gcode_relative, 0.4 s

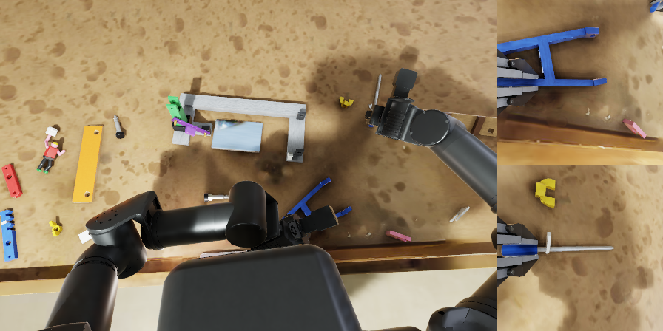R 524 -440 20, 46 -18 -87, -40 -92 -2, 16. L 211 -163 21, 13 -49 -86, -97 -24 -1, 12. Camera 146 -2 848, 30 -4 -95, -11 -99 0

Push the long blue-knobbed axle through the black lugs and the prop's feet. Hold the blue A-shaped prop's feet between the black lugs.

T1 G91 G1 X0.3 Y0.8 Z-0.1 A0.0 B0.0 C0.0 S1.0
T2 G91 G1 X0.2 Y-1.0 Z1.5 A-0.5 B-0.1 C0.0 S0.0
